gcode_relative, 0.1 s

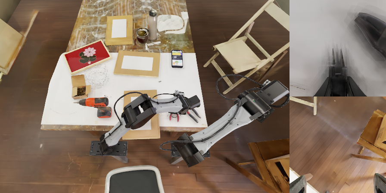R 135 -445 304, 33 -54 -77, -76 -64 12, 76. L 248 -162 15, 41 2 -91, -10 -99 -6, 18. Camera -148 2 933, 46 3 -89, 2 -100 -2

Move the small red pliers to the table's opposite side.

T1 G91 G1 X0.0 Y0.0 Z0.0 A0.0 B0.0 C0.0 S74.9
T2 G91 G1 X-4.2 Y6.2 Z13.4 A-0.2 B0.0 C0.1 S0.0
